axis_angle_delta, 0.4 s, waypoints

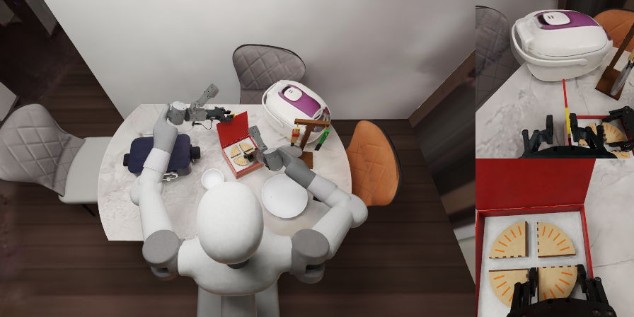R 527 -70 97, 57 31 -77, 48 -88 0, 53. L 642 40 258, 37 -80 -47, -87 -47 13, 23. Camera -95 -10 1202, 47 1 -88, 0 -100 -1

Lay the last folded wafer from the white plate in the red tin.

right position: 0.0 0.0 -1.0; rotation: -0.09 0.95 -0.29 0.2; gripper: 6.8
left position: 0.0 0.0 0.0; rotation: -0.28 0.87 0.41 0.1; gripper: 2.2
